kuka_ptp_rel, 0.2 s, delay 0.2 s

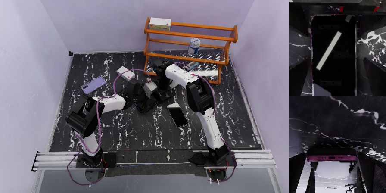R joints 31 136 113 -67 -9 90, 362 -18 12, -8 13 -99, -86 -51 1, 90. L joints -34 102 51 7 18 16, 328 29 27, 39 -65 -65, -85 -53 1, 91. Camera -173 17 940, 51 3 -86, -1 -100 -4

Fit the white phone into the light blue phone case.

R: PTP_REL {A1 -1.21, A2 -1.58, A3 5.03, A4 -7.34, A5 0.37, A6 -1.59}
R: GRIP(91.4)
L: PTP_REL {A1 7.27, A2 0.92, A3 5.51, A4 -10.06, A5 4.37, A6 7.55}
L: GRIP(91.2)
